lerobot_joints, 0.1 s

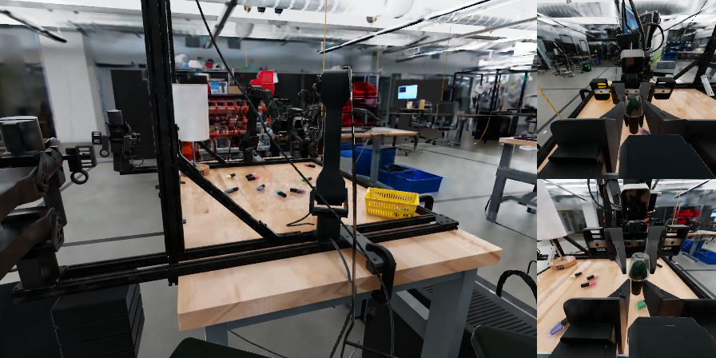R joints -24 99 40 48 -23 -4, 133 -15 155, 2 98 -21, 100 -2 -1, 16. L joints 26 101 46 47 25 5, 133 -8 183, -1 -99 -13, -100 1 0, 25. Camera -321 -1032 351, 27 92 -27, 96 -28 0
{"right_j1.pos": -24.2, "right_j2.pos": 99.1, "right_j3.pos": 39.5, "right_j4.pos": 47.9, "right_j5.pos": -23.5, "right_j6.pos": -3.7, "right_grip.pos": 20, "left_j1.pos": 26.0, "left_j2.pos": 101.2, "left_j3.pos": 45.6, "left_j4.pos": 47.1, "left_j5.pos": 25.3, "left_j6.pos": 4.6, "left_grip.pos": 32}

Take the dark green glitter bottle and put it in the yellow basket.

{"right_j1.pos": -24.4, "right_j2.pos": 99.0, "right_j3.pos": 39.6, "right_j4.pos": 47.7, "right_j5.pos": -23.7, "right_j6.pos": -3.7, "right_grip.pos": 0, "left_j1.pos": 26.0, "left_j2.pos": 101.2, "left_j3.pos": 45.6, "left_j4.pos": 47.5, "left_j5.pos": 25.4, "left_j6.pos": 4.5, "left_grip.pos": 57}
